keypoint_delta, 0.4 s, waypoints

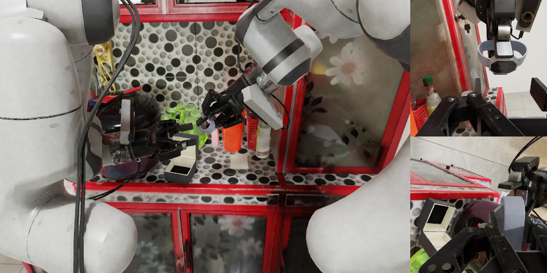R -14 426 733, -75 67 1, -65 -72 -24, 32. L -49 453 732, 98 -12 13, 15 18 -97, 61. Camera 714, -1 53 85, 100 3 0

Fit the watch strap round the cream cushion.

R500500500479477492521523508 L513483499500502502499503502
